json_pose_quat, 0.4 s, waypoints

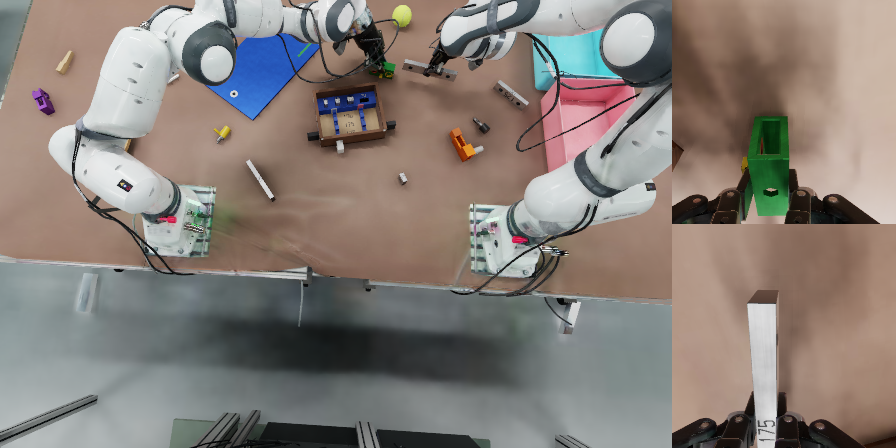R 504 -257 70, 5 27 -96, -98 21 1, 15. L 537 -109 42, -11 -50 -86, 98 -20 -1, 28. Camera -246 9 1035, 22 1 -98, 6 -100 0
{"right": {"position": [0.504, -0.257, 0.070], "rotation": [0.105, -0.620, 0.772, 0.089], "gripper": 0.015}, "left": {"position": [0.537, -0.109, 0.042], "rotation": [0.164, 0.748, 0.609, -0.206], "gripper": 0.028}}

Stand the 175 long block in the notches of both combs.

{"right": {"position": [0.504, -0.258, 0.070], "gripper": 0.000}, "left": {"position": [0.538, -0.107, 0.042], "rotation": [0.164, 0.749, 0.610, -0.201], "gripper": 0.051}}
